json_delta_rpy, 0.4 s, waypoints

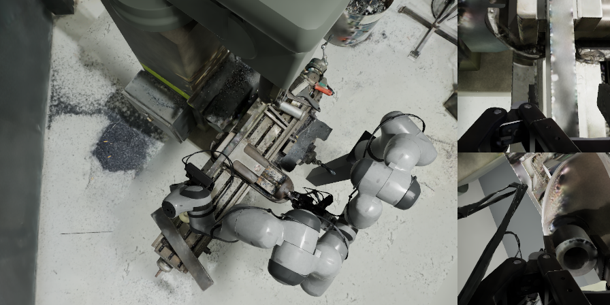R 201 133 15, 100 2 0, -1 51 -86, 34. L 581 309 89, 0 -57 -82, -100 -1 0, 53. Camera 414 355 1410, 11 -14 -98, -79 -61 0

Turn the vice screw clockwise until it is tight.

{"right": {"position": {"x": 0.1, "y": -5.8, "z": -0.2}, "rotation": {"roll": 48.5, "pitch": 0.8, "yaw": -0.4}, "grip": 0.00}, "left": {"position": {"x": 0.1, "y": 0.1, "z": -0.2}, "rotation": {"roll": 0.0, "pitch": -0.1, "yaw": 0.0}}}
